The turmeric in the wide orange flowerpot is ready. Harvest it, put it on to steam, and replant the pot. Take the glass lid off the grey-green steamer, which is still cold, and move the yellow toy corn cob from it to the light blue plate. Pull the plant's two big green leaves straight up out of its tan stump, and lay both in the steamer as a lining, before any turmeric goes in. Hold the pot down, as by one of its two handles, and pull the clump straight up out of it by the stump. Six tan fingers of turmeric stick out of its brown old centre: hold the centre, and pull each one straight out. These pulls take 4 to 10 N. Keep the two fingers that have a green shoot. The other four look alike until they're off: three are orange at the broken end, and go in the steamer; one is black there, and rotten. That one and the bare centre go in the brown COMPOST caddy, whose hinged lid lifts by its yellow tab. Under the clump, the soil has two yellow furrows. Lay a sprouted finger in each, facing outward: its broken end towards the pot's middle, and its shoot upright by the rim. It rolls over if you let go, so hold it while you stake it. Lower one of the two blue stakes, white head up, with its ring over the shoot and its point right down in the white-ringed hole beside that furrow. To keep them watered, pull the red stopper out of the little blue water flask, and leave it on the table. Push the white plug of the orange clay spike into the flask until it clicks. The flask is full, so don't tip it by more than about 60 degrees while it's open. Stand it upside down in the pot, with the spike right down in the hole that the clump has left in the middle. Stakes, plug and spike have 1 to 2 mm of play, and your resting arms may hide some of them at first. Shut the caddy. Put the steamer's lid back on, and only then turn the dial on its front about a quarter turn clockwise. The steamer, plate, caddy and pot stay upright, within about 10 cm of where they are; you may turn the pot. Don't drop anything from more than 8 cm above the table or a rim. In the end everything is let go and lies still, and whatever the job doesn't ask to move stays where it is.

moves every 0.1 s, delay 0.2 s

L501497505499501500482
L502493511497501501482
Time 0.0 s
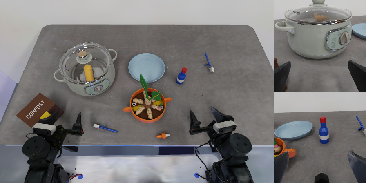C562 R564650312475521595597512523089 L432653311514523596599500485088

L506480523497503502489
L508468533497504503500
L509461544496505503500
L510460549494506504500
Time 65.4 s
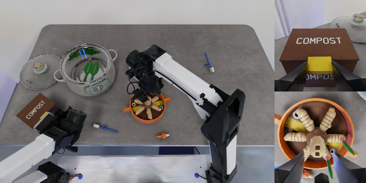C562 R512653326503600498577499564042 L405658307422535551554500584036

L498485500496499495500
L497479501495499492500
L494473503494500490500
L492471504492500489500
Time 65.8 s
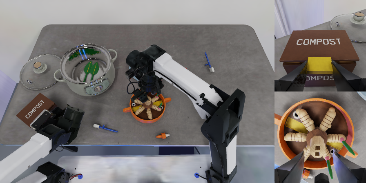C562 R512653326503600498577499564042 L405655307423540550554500584036

L489471506491501489500
L487474508490501489500
L484477510490502489500
L483478512490502488500
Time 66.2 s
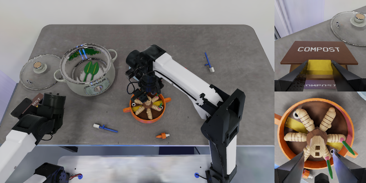C562 R512653326503600498577499564042 L401643309431557544553498585036

L481482514491502488500
L479485515491502488500
L478489516492502488500
L477492517492503488500
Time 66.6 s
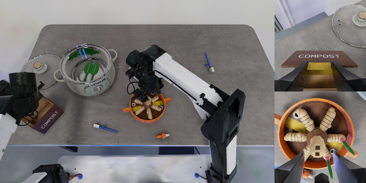C562 R512653326503600498577499564042 L394635313440571537552500585036

L479497516492503489500
L482500514493503491500
L486502511494502492500
L493503507497502495500
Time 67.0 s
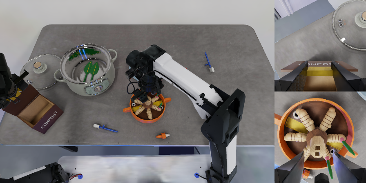C562 R512653326503600498577499564042 L384631320453583529553500585036

L495503506497501495500
L494504506497501495500
L494504507497501495500
L495504506498501496500
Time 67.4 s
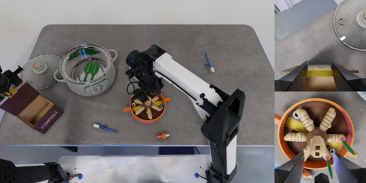C562 R512653326503600498577499564042 L380632323458587525553501585036

L496504505498501496500
L496504505498501496500
L496505505498501495500
L497504505499501496500
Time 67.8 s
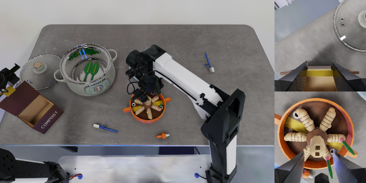C562 R512653326503600498577499564042 L377632324462590523553501585036

L499504503
L501503502
L502503502
L502503502
